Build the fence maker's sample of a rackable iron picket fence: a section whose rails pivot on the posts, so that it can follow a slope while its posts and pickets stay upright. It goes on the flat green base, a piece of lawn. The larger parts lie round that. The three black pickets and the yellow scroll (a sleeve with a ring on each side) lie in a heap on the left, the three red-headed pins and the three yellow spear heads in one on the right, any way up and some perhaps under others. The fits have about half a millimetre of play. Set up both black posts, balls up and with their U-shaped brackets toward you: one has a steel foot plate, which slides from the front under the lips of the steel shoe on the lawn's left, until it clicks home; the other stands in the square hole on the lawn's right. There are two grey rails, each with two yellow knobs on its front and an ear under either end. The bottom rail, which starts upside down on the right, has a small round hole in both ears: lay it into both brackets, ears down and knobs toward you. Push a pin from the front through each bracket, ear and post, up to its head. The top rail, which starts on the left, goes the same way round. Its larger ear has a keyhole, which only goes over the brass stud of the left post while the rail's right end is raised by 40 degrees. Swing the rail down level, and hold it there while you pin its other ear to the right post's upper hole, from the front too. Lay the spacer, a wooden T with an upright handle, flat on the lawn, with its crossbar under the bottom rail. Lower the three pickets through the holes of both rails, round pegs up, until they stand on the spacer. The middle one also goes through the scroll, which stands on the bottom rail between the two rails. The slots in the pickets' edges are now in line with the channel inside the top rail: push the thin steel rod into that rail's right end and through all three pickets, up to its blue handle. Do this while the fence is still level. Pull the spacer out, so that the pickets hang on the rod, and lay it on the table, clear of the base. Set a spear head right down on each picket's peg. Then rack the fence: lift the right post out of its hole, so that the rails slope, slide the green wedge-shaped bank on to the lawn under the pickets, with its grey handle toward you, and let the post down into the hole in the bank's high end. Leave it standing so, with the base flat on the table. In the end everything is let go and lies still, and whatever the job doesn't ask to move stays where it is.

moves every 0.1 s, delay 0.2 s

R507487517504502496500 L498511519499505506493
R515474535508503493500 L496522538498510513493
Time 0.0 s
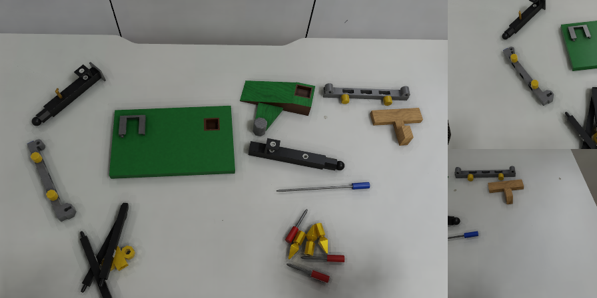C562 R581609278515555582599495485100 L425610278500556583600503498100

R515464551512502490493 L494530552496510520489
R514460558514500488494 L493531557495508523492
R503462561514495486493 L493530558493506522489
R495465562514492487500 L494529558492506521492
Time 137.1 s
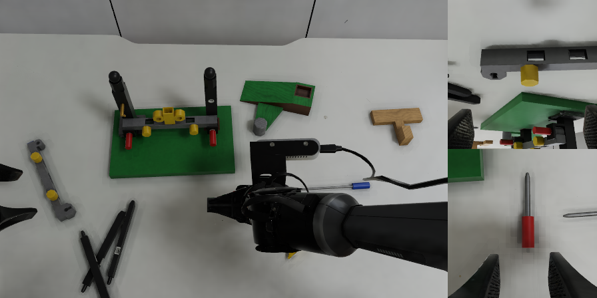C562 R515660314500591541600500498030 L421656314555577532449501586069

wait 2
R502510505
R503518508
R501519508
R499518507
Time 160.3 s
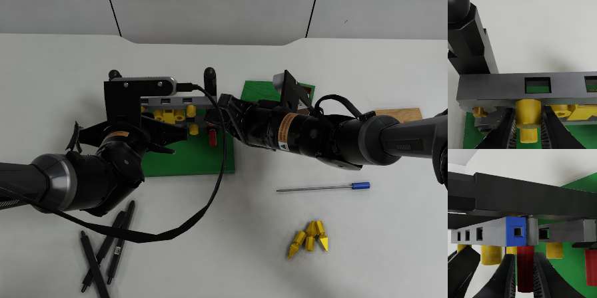C562 R496646345422546542551586500010 L468646343497563578600499504014

R500500503
R500500503
R500500503
R500500503
R500500502
R500500500
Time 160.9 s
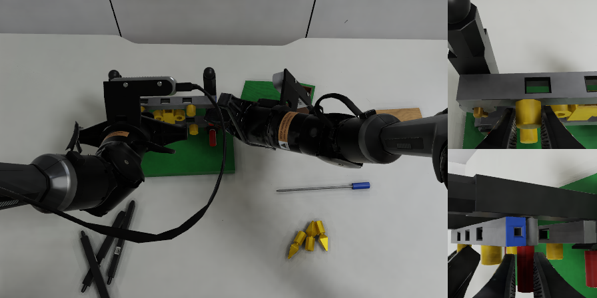C562 R496646345422546542551586500010 L468646343497563578600499505014

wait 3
R500500500500500500514 L500500500500500500514
hold
R500499500500500500508 L500500500500500500511
hold
R511493492 L500491489
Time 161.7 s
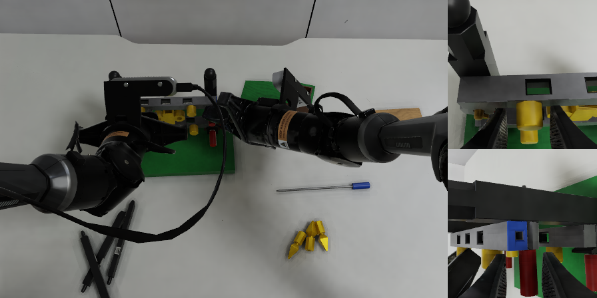C562 R496647346422546542551586500022 L468646343497563578600500504026

R522488486 L500482477
R538489483503501496500 L494474469497501493506
R547491484506501492500 L485472467494503488506
R555498487510501485500 L476472470492506480511
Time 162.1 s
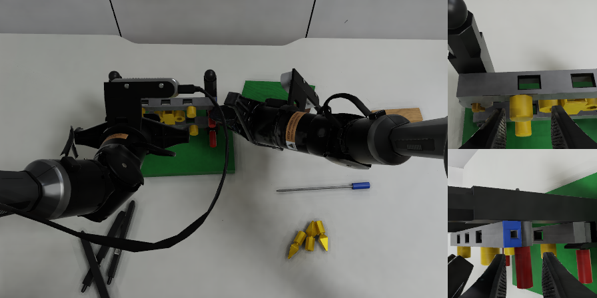C562 R501645345423547543552585498022 L469642340499563578600498502029

R561504491512502480500 L471473473491508475509
R565510493513503476505 L469473474493509473513
R566512493512503475505 L471472474495510473509
R566512494510503474505 L472471474499510475513
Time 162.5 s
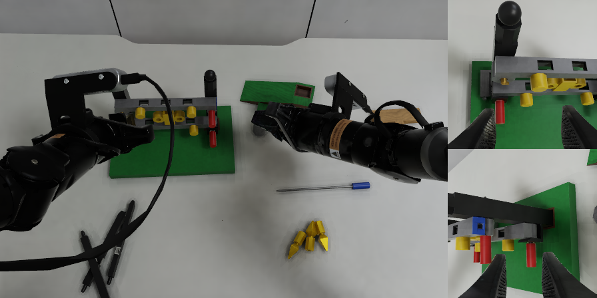C562 R519644342433554551564576504022 L460631332518566573597475499043

R567511495509504474500 L474471473502509476509
R567511495507503474500 L475470473504508478513
R567511494506503474500 L475469474505506478509
R567511494504503474500 L482475478505505482508
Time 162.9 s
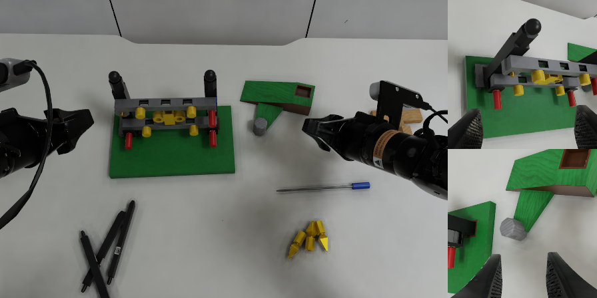C562 R541648341452564560583555508028 L448620325540558571586450492060

R566511493502502474500 L489481481504504486500
R566512493500501474506 L498490487502503492500
R566512493499501475506 L502496492501503496500
R561515497498500477505 L503500495
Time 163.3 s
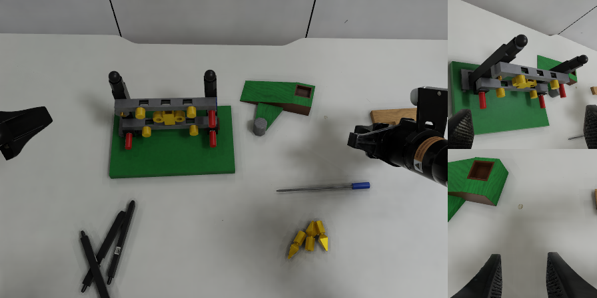C562 R563652341474572565596529506029 L440612320552546572575435487069

R556517502497499478500 L503500496
R535518508498499486500 L503501497
R516518511499499493500 L503501497
R504511508 L502501497
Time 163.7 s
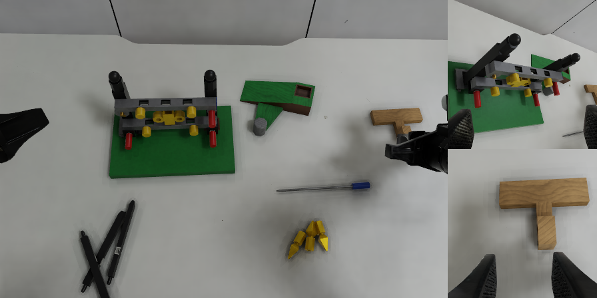C562 R583657340494577563600504505035 L440611319554544572574435485069

R500505505 L501501498
R497500503
R497498503
R496498503
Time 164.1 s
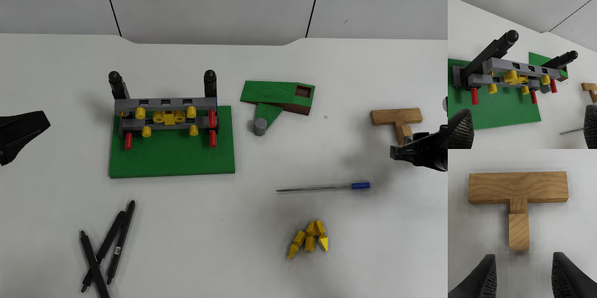C562 R587661342497579561600500504035 L441611318555544571573434485069

R496498503
R497499502
R497499501
hold
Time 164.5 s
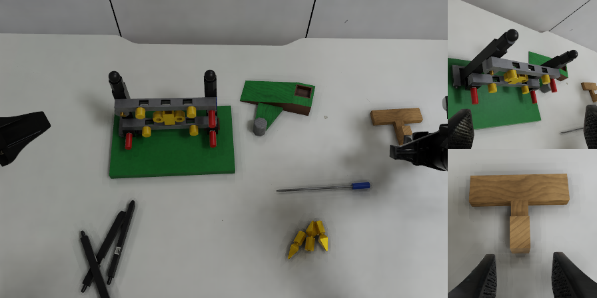C562 R586661342497578562600501504035 L441612318555544571573434485069

hold
hold
hold
R500508507
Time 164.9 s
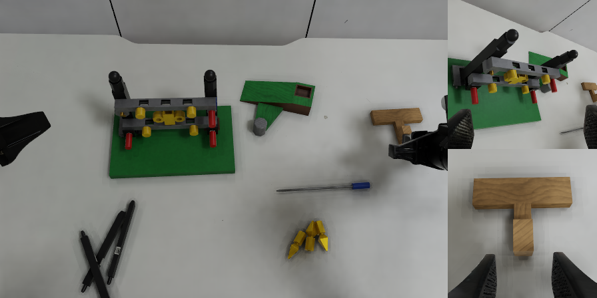C562 R586661343496578563600501505035 L441612318555544571573434485069

R499514513
R500514514
R500512514
R501510512501500499500
R500509511
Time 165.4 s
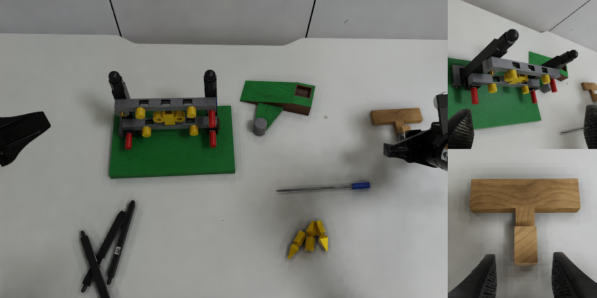C562 R585665346496578562600500506035 L441612318555544571573434485069

R500507508
R501506507
R501505507
R501505507
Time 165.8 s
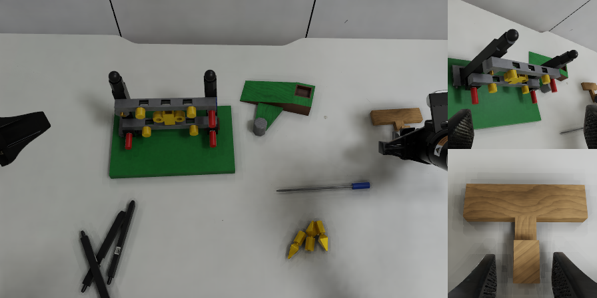C562 R585668349496578562600499507035 L441612318555544571573434485069

R500506507
R500505506
R501502504
R501500502
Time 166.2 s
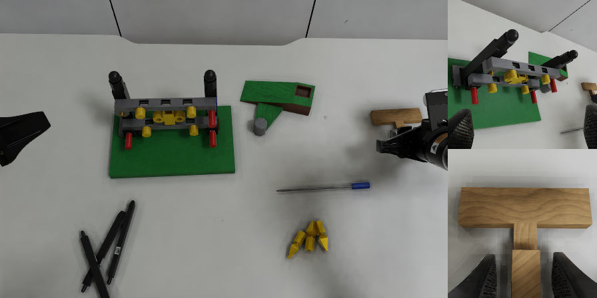C562 R585671351496578562600499507035 L441612318555544571573434485069

R501499502
hold
hold
hold
hold
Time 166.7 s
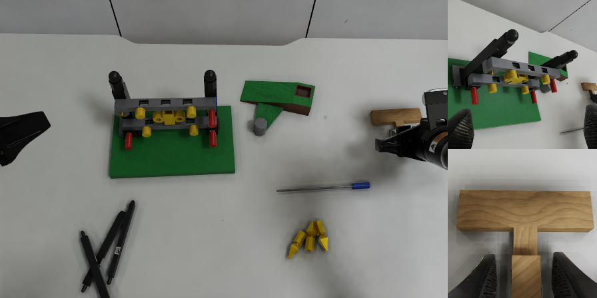C562 R585671351496578562600499507035 L441612318555544571573434485069

hold
R500500500500501501472
R500501500500501501472
R500500500500500500485
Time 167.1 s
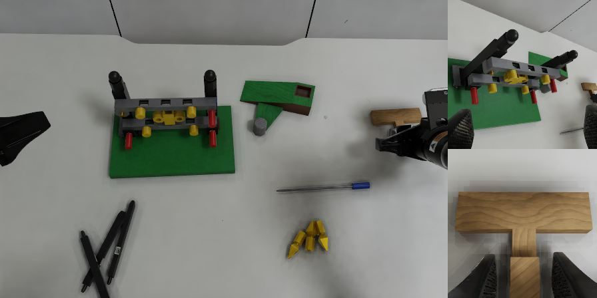C562 R585671351496578563600499506028 L441612318555544571573434485069

R500500500500500500492
R500500500500500500492
R500500500500500500492
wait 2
R500491499
R500482499
R494466497501499500490
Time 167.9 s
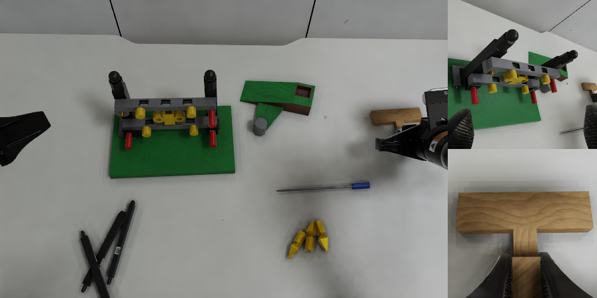C562 R585671352496578563600500506016 L441612318555544571573434485069

R489453496
R477445492504498499490
R468444488506498500490
R456454482504497501490
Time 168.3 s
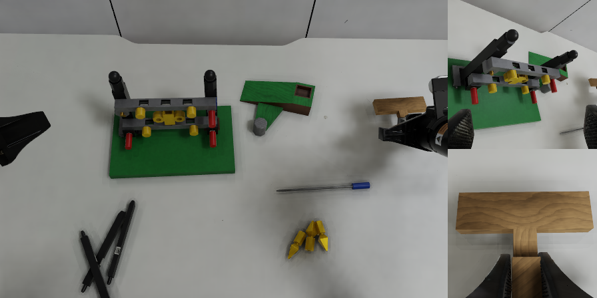C562 R583660352495576565600501506016 L441612318555544571573434485069

R449464478501497503490
R444481473495498504490
R442493470491498504490
R442504466488498502490
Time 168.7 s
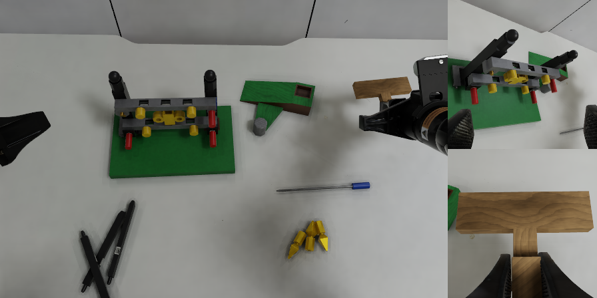C562 R567644348491572568599502512016 L441612318555544571573434485069

R443510464487499501490
R444514465488499498490
R446514468490499496490
R446516472492499494490
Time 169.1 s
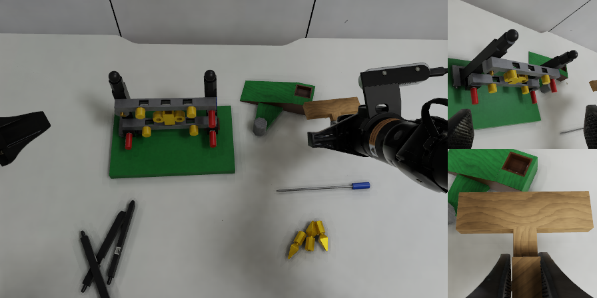C562 R542646336485581557599508515016 L441612318555544571573434485069

R446518474493499492490
R445518476496500492490
R445518478498501491490
R444517482502503492490
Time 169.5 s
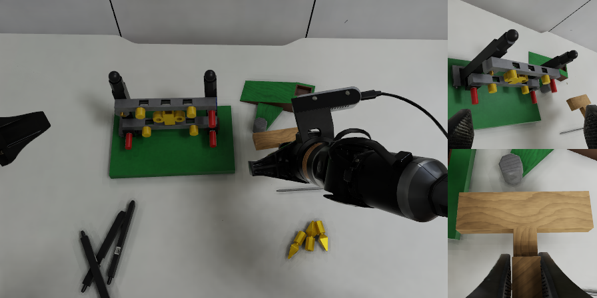C562 R524651328487586549598505518016 L441612318555544571573434485069

R444516485505504492490
R443514493508507495490
R443513501510508497490
R445510514511510501490
